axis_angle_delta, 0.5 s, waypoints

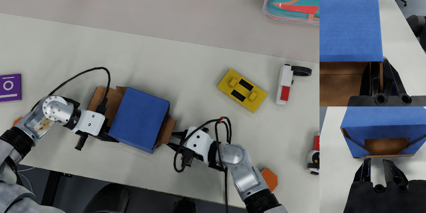R 254 -13 35, 7 88 -47, 100 -10 -2, 18. L 218 117 31, -7 -83 -55, -100 8 1, 3. Camera 115 -26 899, 24 7 -97, 28 -96 0

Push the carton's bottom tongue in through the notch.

right position: 0.1 1.1 0.3; rotation: 0.98 -0.21 0.04 3.0; gripper: 1.8
left position: 0.0 0.0 0.0; gripper: 0.1
